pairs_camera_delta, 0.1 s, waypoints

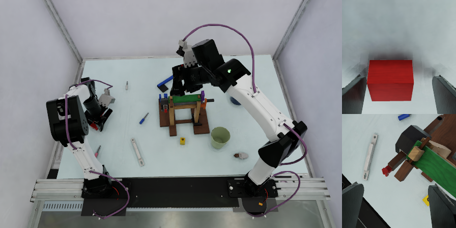R 26 -91 809, -65 0 76, 72 -34 61, 57. L -366 56 1071, 3 52 86, 87 41 -28, 59. Camera 961, -3 -50 -87

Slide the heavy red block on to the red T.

R: position x=+0 y=+0 z=-1 rotation rx=-0.2 ry=+0.2 rz=+0.6 grip=+1 | L: position x=-1 y=-7 z=+0 rotation rx=+1.4 ry=-0.3 rz=+0.1 grip=+1
